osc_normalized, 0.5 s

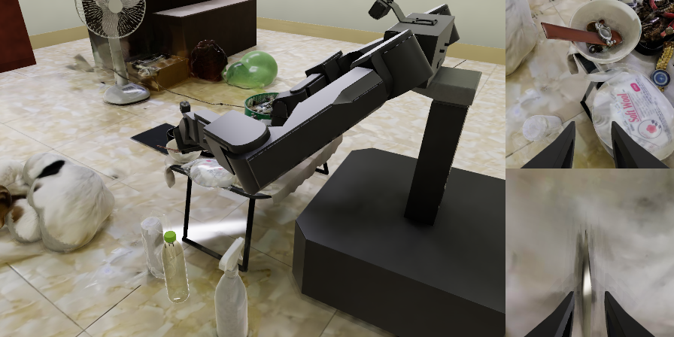R 399 -21 21, 10 3 -99, 29 -96 0, 27. L 517 290 127, 53 -36 -77, -56 -83 0, 32. Camera -177 1059 675, 45 -73 -52, -85 -53 0

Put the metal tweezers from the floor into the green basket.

[0.002, 0.003, -0.019, -0.005, -0.006, 0.003, 1.00, 0.000, 0.000, 0.000, 0.000, 0.000, 0.000, 0.33]
